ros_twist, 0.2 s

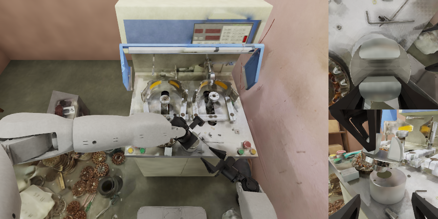R 387 -146 68, 67 74 -1, 74 -67 2, 64. L 436 -55 114, 11 -34 -93, -78 -61 13, 38. Base. Head 0 58. Camera 160 60 831, 53 0 -85, 0 -100 0

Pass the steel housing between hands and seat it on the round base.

right_twist: {linear: {x: 0.000, y: 0.000, z: 0.000}, angular: {x: 0.00, y: 0.00, z: 0.00}}
right_gripper: {position: 0.066}
left_twist: {linear: {x: 0.005, y: 0.004, z: -0.001}, angular: {x: 0.02, y: -0.02, z: 0.01}}
left_gripper: {position: 0.000}
cmd_vel: {linear: {x: 0.000, y: 0.000}, angular: {z: 0.00}}
head: {pan: 0.00, tilt: 0.00}
